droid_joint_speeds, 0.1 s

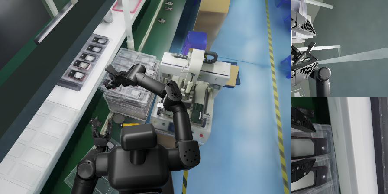R joints -94 -2 79 -62 -84 53 0, 594 211 359, 37 61 -70, 86 -51 1, 66. L joints 54 22 0 -136 -3 -52 14, 251 203 484, 75 -17 64, -14 -99 -9, 67. Camera -118 -38 1350, 50 -1 -87, -5 -100 -1

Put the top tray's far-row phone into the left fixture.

[0.02, 0.00, 0.01, 0.00, 0.02, -0.02, 0.00, 0.40, 0.00, 0.00, 0.00, 0.00, 0.00, 0.00, 0.00, 0.38]
